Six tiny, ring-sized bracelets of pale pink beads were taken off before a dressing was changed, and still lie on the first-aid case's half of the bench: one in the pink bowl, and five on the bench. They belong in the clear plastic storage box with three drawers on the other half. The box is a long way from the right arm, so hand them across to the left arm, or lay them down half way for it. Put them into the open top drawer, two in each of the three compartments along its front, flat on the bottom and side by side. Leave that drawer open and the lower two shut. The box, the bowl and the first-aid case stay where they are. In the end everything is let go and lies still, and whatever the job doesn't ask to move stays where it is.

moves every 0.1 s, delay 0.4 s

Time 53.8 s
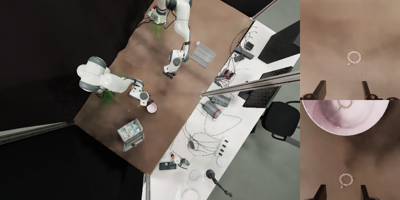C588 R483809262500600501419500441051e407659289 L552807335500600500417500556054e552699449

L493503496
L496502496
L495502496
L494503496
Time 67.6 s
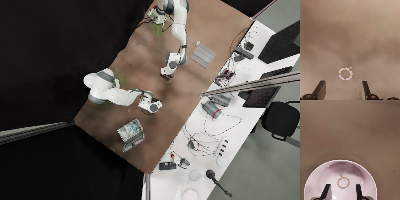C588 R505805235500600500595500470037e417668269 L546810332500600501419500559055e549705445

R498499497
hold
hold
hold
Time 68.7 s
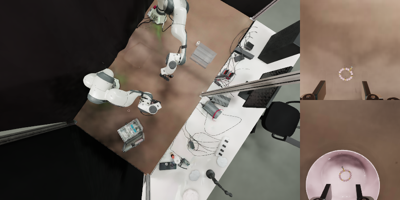C588 R503806233499600500592501462037e417668269 L547814332501600501419500558055e549707445

R502526499 L500506500
R502521498 L500504499
R502512499 L501502499500500500460
R501509499 L500501499500500500460
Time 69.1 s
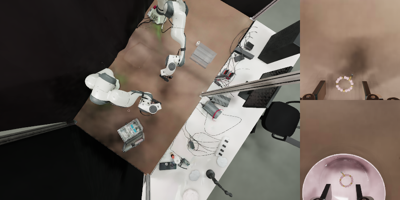C588 R503813234499600501588501453037e420670267 L547821332500600501419499559055e549711443

R501506499 L500501499500500500460
R501504499 L499502501500500500460
R501502499499501500464 L499503501500500500468
R501501499499501500464 L499503502500500500475
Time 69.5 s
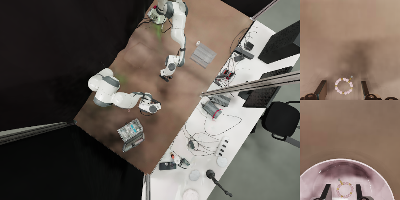C588 R503820233500600501588501453037e423674264 L547822331500600501419500559042e549712443

R501501500499500500466 L499498502500500500475
R501501500500500500475 L499494502500500500475
R501501499500500500475 L499484501
R501501499500500500475 L500475499
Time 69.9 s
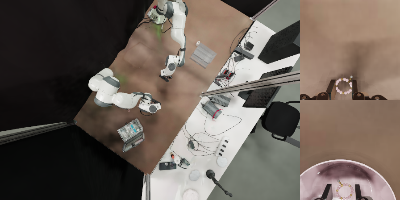C588 R503821233499600500588501452026e423674264 L547821331500600500419500559026e549711443

R500496500 L500471501
R500492500 L500474501
R500481501 L500486501
R499476501 L500495501
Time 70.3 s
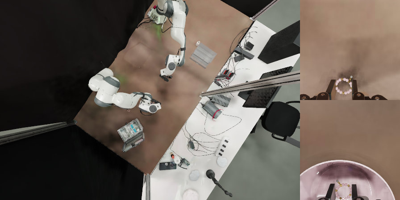C588 R503821233500600500588500452025e423674264 L547816331501600500419500559026e549709444

R498477502
R499489501
R500493502 L500498499
R500491501 L500498499
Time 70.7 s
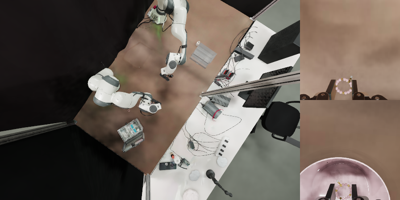C588 R503814233500600500588500452025e422672265 L547810332501600501419500559026e549705445

R500488501
R499489501
R499492501
R499493501
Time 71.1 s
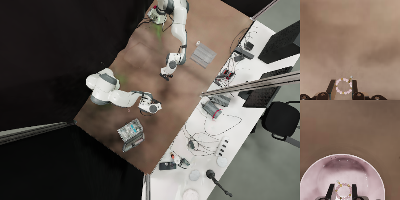C588 R503810233500600500588500452025e419670268 L547810332500600500419500559026e549705445

R499492501
R500493502
R500495502
R499498501
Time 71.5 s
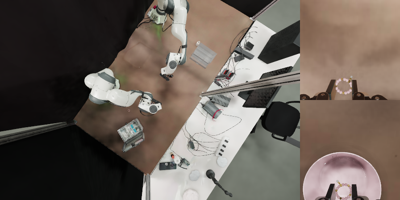C588 R503807233500600500588500452025e418668269 L547810332500600500419500559026e549705445

hold
hold
hold
hold
